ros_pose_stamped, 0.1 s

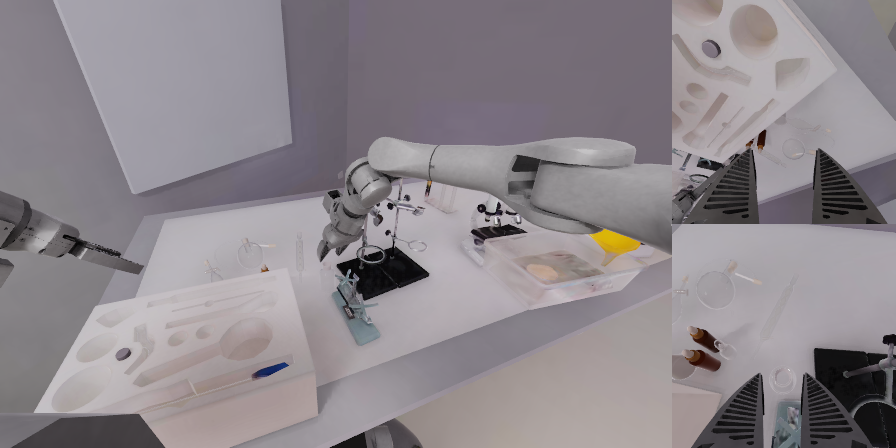R 430 44 147, 43 25 -87, 50 -86 0, 52. L 224 476 281, 53 -31 -79, 50 87 0, 80. Base. Camera -235 23 636, 87 0 -50, 0 -100 0
right_pose: {position: {x: 0.4299, y: 0.0444, z: 0.1466}, orientation: {x: -0.933, y: -0.252, z: -0.249, w: 0.068}}
right_gripper: {position: 0.0523}
left_pose: {position: {x: 0.2236, y: 0.4756, z: 0.2809}, orientation: {x: 0.245, y: 0.913, z: -0.083, w: 0.315}}
left_gripper: {position: 0.0802}
base: {forward: 0.0000, left: 0.0000, turn_left: 0.000}

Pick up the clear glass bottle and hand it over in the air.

right_pose: {position: {x: 0.4338, y: 0.0447, z: 0.1431}, orientation: {x: -0.932, y: -0.251, z: -0.253, w: 0.067}}
right_gripper: {position: 0.0539}
left_pose: {position: {x: 0.2236, y: 0.4757, z: 0.2809}, orientation: {x: 0.245, y: 0.913, z: -0.083, w: 0.315}}
left_gripper: {position: 0.0796}
base: {forward: -0.0003, left: 0.0000, turn_left: 0.000}
